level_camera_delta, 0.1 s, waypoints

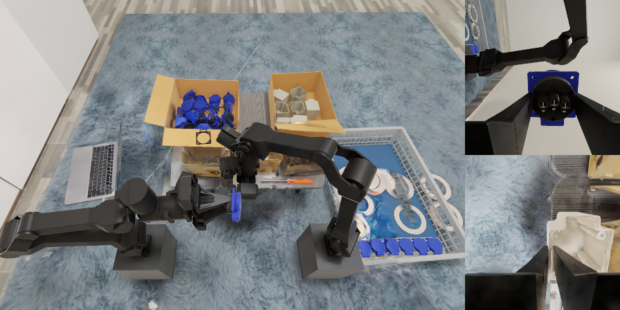R 35 754 392, -9 100 -1, -1 1 100, 3. L -16 538 220, 100 -8 4, -8 -100 -1, 38. Camera 822, 0 84 55, 100 0 0

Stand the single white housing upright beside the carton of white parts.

R501503500500500500497 L500500500500500500492
